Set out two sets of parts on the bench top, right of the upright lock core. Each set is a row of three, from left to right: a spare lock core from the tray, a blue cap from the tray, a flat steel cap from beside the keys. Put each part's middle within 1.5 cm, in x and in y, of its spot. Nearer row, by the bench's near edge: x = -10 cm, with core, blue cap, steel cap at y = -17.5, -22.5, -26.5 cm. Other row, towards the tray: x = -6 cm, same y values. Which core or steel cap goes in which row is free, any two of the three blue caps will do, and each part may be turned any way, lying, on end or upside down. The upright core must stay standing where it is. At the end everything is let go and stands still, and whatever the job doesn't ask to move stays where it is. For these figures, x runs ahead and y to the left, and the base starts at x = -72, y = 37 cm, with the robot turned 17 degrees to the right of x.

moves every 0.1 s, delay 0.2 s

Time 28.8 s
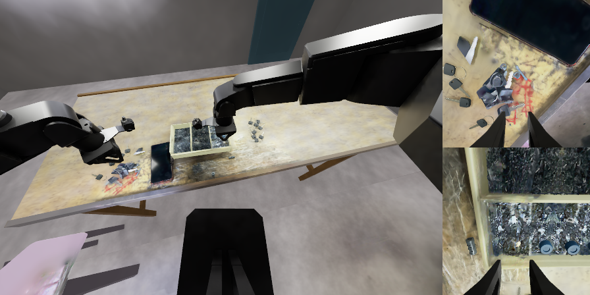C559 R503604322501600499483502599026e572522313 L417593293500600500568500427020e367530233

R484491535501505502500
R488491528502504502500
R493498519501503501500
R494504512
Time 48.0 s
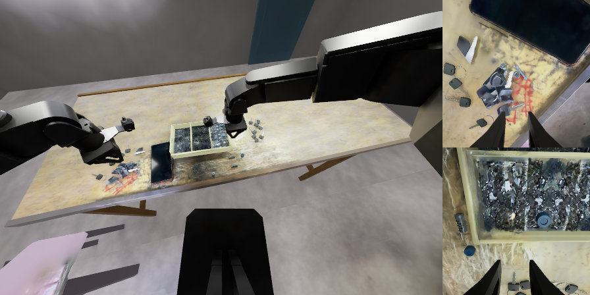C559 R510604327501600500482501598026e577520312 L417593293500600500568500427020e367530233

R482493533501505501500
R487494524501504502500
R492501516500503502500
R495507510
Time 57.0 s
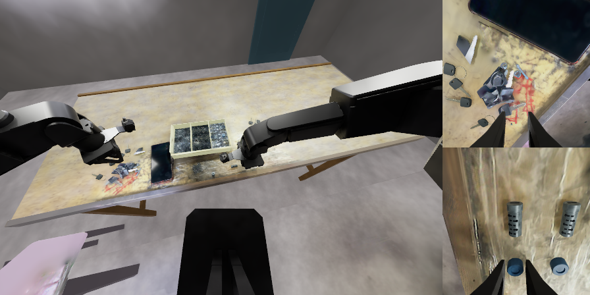C559 R525619300500600500478500597019e594533305 L417593293499600500567500426020e367531233

R500492500 L497529510e503504515
R500488499 L493529506
R501483500 L498534504
R500482500 L502534498498500500500
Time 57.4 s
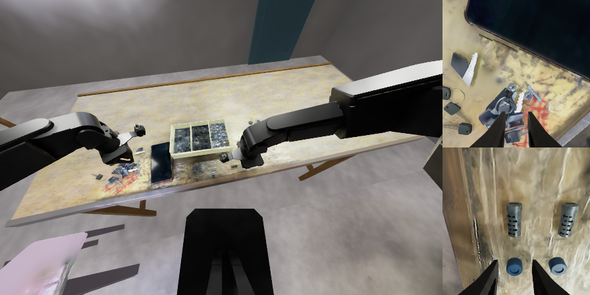C559 R524618300500600500477500597031e594533305 L415606298499600500566500425020e369537239

R500476499 L501522495
R502473497 L499510495e500496505
R502472499 L499505497e499492505
R503482499 L497501499
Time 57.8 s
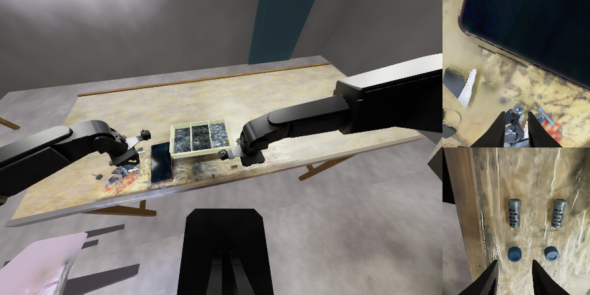C559 R524612300500600499477501597031e594530306 L416615299499600500565500424020e371542240

R502485497 L495497502
R503485497 L497497502
R502483499e501480501 L498498501
R503486499e501479501 L498499501
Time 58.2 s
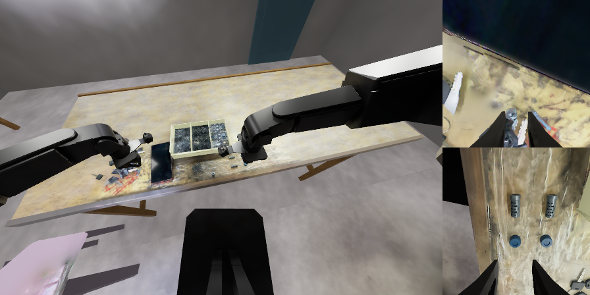C559 R524606300500600500476500597031e595525306 L416617298499600498565499424020e371541242

R506488498
R504492494 Le499492504
R504491494 Le499491505
R504490496 L498500499
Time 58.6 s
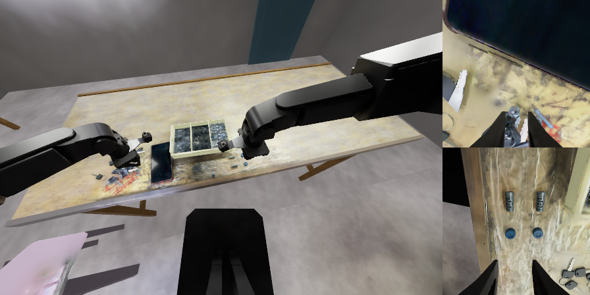C559 R523602301499600501477499597031e595520306 L416616299499600499565500424020e371540241

R503492497e500487500 L501502498
R504495496e500489500 L502502498
R505497496 L502502499
R504499494 L502502498
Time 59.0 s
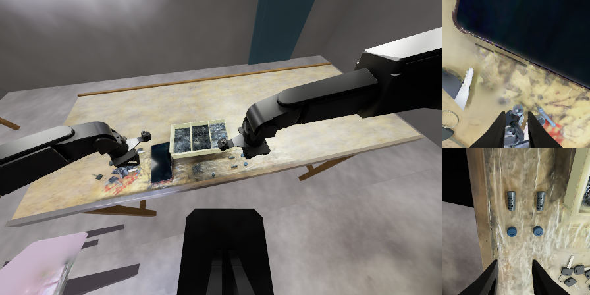C559 R523600301499600500477499597031e595518306 L415615299498600500565501424020e370538243

R504499494
R504499494 L501499501
R502498497 L501498502
R501498499
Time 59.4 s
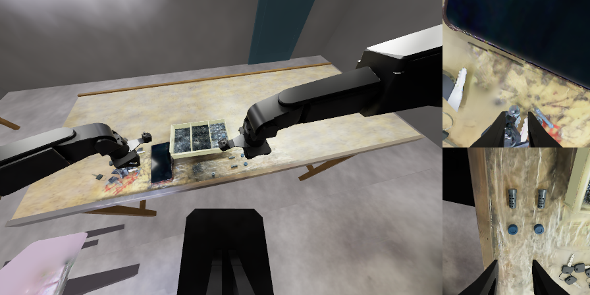C559 R524599300499600500476500597031e595517306 L416616298498600499565500424020e370538243

hold
hold
hold
hold
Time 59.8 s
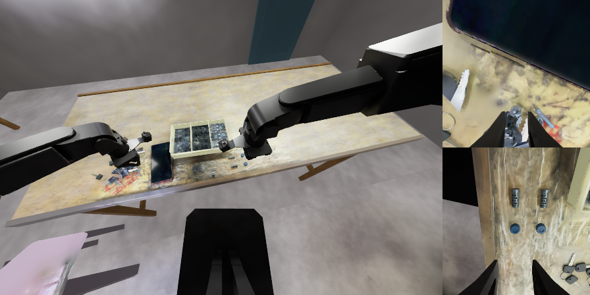C559 R524599300500600500476500597031e595516306 L416616299499600499565500424020e370538243

hold
L499502500
L499504500
L499506500
L498507500
L498508499
L499508499
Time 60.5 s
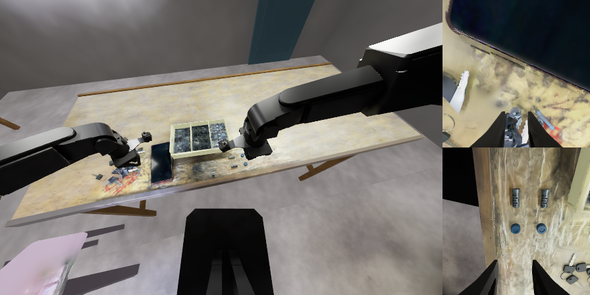C559 R524599299500600500476500597031e595516306 L416617299499600499566500424020e370538243

L500507499
L500506499
L500505499
L500505498
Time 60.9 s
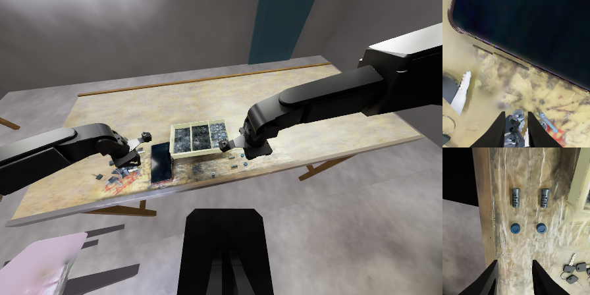C559 R524599299500600500476500597031e595516306 L415617299499600499566500425020e370538243

L500505498
L500505498
L501504498
L500503498
L500502498
L499502498
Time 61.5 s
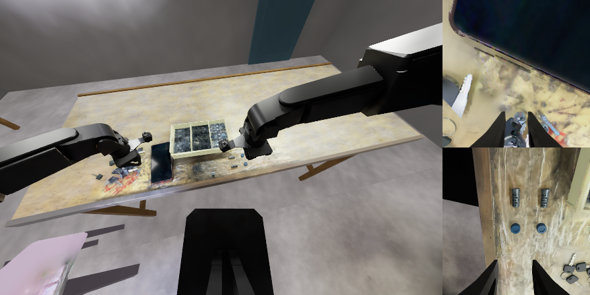C559 R524599299500600500476500597031e595516306 L415618300499600500566501425020e371539243

hold
L500502499501501500500
L500502500
L500503499
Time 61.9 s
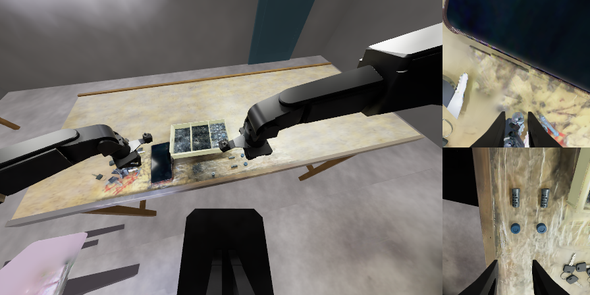C559 R524599299500600500476500597031e595516306 L415619299499600500566501425020e371539243

L500503499
L500503500
L500504499
L500504500
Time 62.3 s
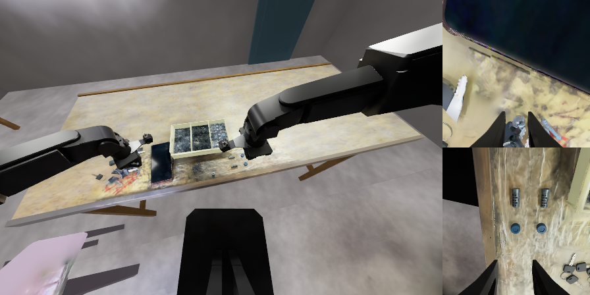C559 R524599299500600500476500597031e595516306 L415619299499600501565501424020e371539243

L500500500
hold
hold
hold
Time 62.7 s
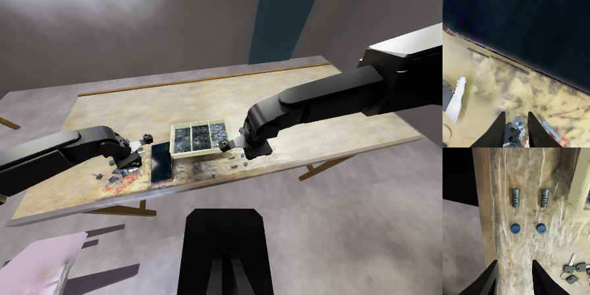C559 R524599299500600500476500597031e595516306 L415620299499600501565501424020e371539243

L500501500500500500486
L500501500500500500486
L499501501500499500494
hold
hold
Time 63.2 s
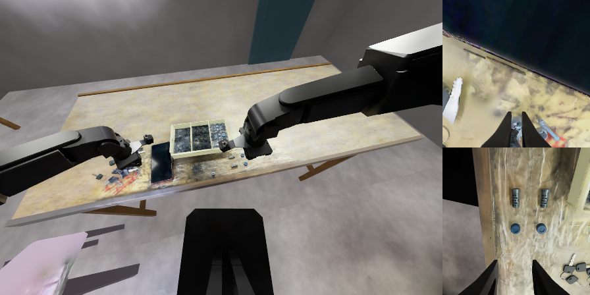C559 R524599299500600500476500597031e595516306 L416620299499600500564501423009e371539243

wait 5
R511500503 L499498501
R521500505 L499495501
R532500509501503500500 L498489502
R535500511502503500500 L499483502
R535500510 L500479503
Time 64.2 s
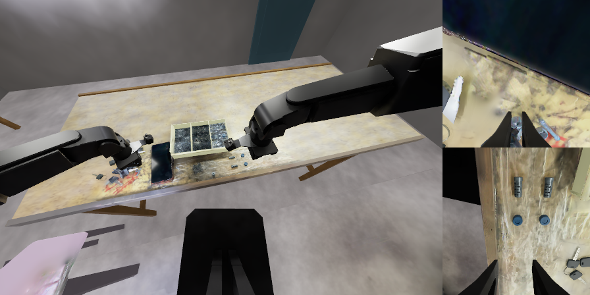C559 R530599300499600499477501597031e600515303 L416620299499600500565501424009e371539243

R534500510501507499500 L505469504
R535501512501512499500e531504477 L511459508504501500500
R535501511501512500500e531505475 L516457510505502499500
R532501512501512501500 L526471509504502499500
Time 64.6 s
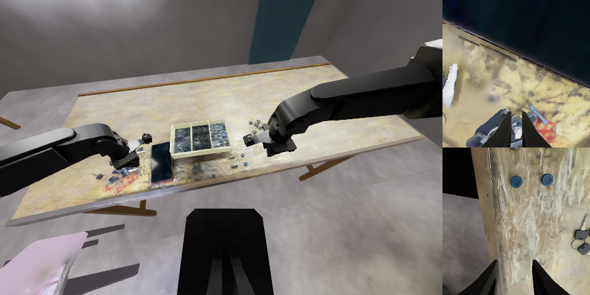C559 R543598303500600499483501599031e612513296 L417614297498600496566498425009e370538243

R532502513501512500500 L533484509504501499500e506504520
R534502515501513500500 L545492509503503497500e510510527
R523501511501508499500 L530493504502504499500
R524501511501509499500 L529494504502503499500
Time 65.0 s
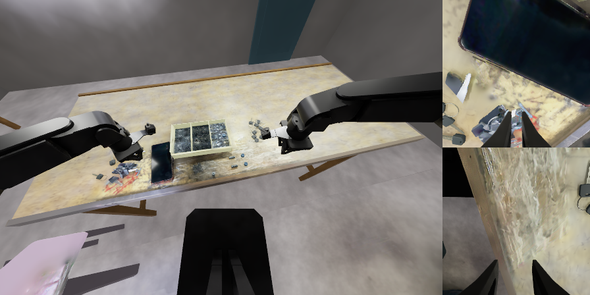C559 R557599305499600499499501600031e622513286 L425607300498600499567500426009e371538247

R527500512501510500500 L531493505
R537499515501514499500 L544493508503503498500e516509532
R526500513501510499500e512503484 L532493505503504497500e510496526
R524500512501508499500e511504485 L525490505502504499500
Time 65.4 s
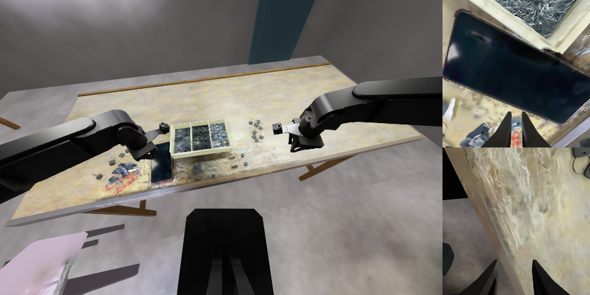C559 R565599307499600500508501600031e627512281 L434607301497600498568501426009e375543253

R528501512501510501500 L528493504
R538502512501514500500 L543494505502503498500
R526502510500510499500 L531493504503504498500e515497527
R524501510500509499500 L526492505503503499500e514489528
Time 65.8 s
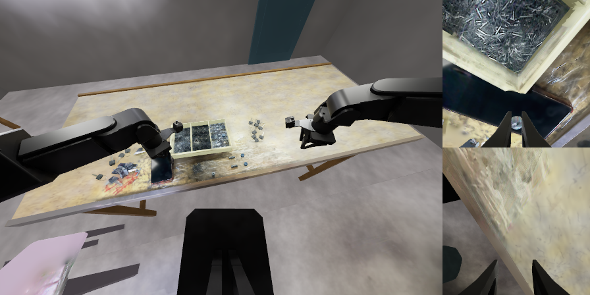C559 R575598311499600500521500598031e633512274 L446607302498600498567500426009e380546263

R528501512501510500500 L525491506
R537500514501513500500 L540494505
R527500510501510499500 L530495503501503498500
R513499509501504499500 L525493506e518489526
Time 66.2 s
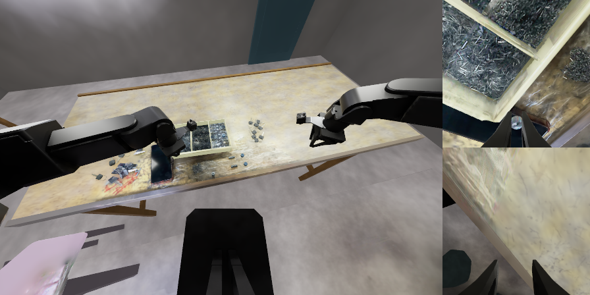C559 R587599313499600499535501594031e636512268 L460607304498600499567500425009e388547275

R502499506 L525493508e522485530
R502499507 L537492509502503501500
R501498507 L527495505501503499500
R502499506 L523496506
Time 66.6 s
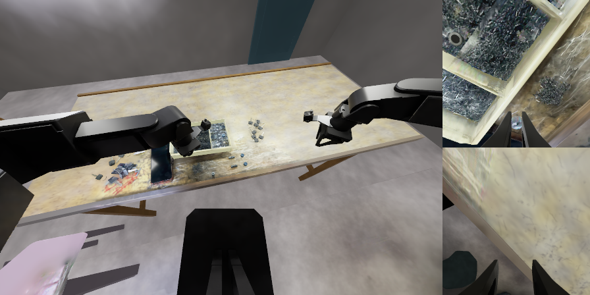C559 R592599314500600499540501592031e637512266 L472606305499600499566500425009e397548285

R501499505 L523496510e526485525
R500499503 L538495510e538483533
L525491508503503501500
L522495507
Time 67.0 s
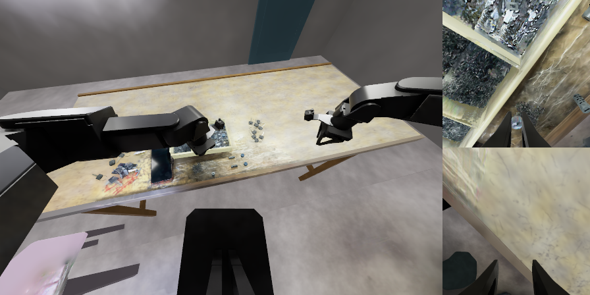C559 R592599315500600500541500591031e637512266 L484607305500600498566499425009e408549293

L525498507
L538496508e540485524
L526494507e529477520
L519492511503501501500
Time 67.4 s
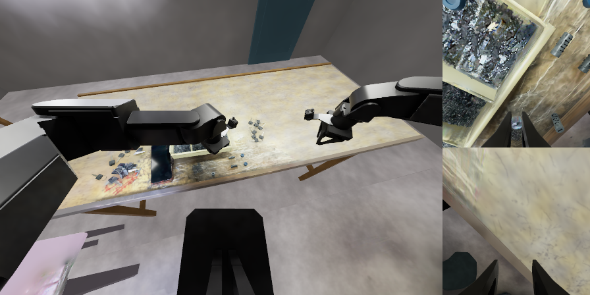C559 R592599315500600500541500591031e637512266 L495607306500600498565498424009e419547300

L523496511
L537497507e540487515
L527496503e530481513
L520493511503501501500
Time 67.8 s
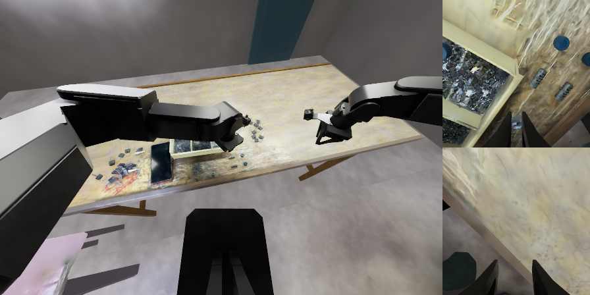C559 R592599316500600500541500591031e637512266 L506607308500600499565499424009e431543306

L524495511
L536496508
L527495504e530481508
L522500507e528481506
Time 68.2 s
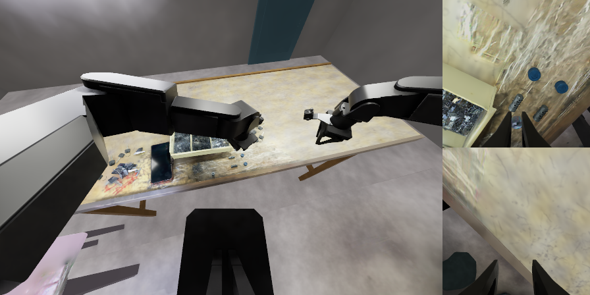C559 R592599316500600500541500591031e637512266 L517606310500600499565499424009e443540310

L522502516505500502500
L530506511
L521504503
L507510503e511497500
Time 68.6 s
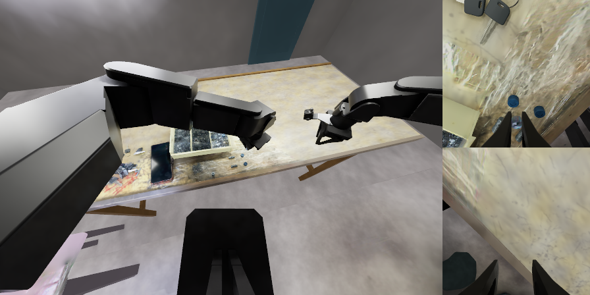C559 R592599316500600500541500591031e637512266 L529608312500600500565500424009e455537312

L498518503e505501500
L496517503
L502512501
L502512498
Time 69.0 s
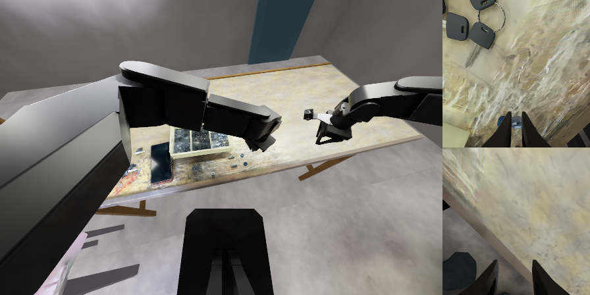C559 R592599316500600500541500591031e637512266 L532612312500600500565500424009e461537312

L501510499
L500507501
L501507501
L502507500
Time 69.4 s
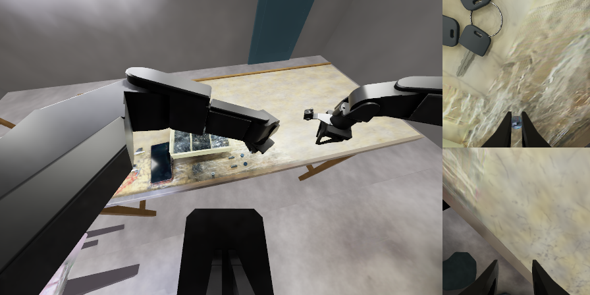C559 R592599316500600500541500591031e637512266 L533617313500600500565500424009e463540311

L501508499
L501504500
hold
hold
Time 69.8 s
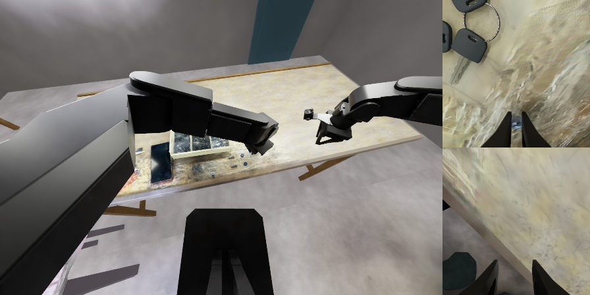C559 R592599316500600500541500591031e637512266 L533619313500600500565500424009e463541311

hold
hold
L500499500500500500523
L500500499500500500523
L501500500500500500514
